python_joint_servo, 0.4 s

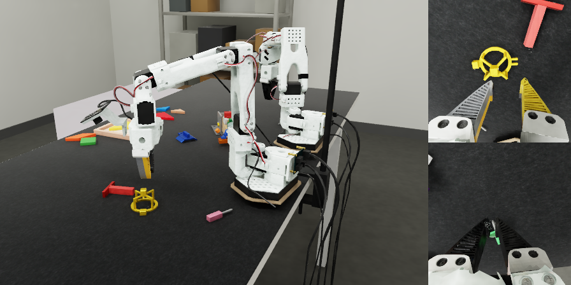R joints 55 15 -6 81 -39, 121 -312 75, 2 0 -100, -15 -99 0, 0. L joints -47 4 13 74 -102, 151 233 62, 0 -1 -100, 45 -90 1, 24. Camera -224 738 340, 42 -84 -35, -89 -45 0
right.servo_j([0.967, 0.259, -0.107, 1.409, -0.682])
right.gripper.move(0.000)
left.servo_j([-0.824, 0.064, 0.234, 1.292, -1.777])
left.gripper.move(0.024)

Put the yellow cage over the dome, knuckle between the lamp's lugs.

left.servo_j([-0.885, 0.038, 0.269, 1.261, -1.747])
left.gripper.move(0.023)
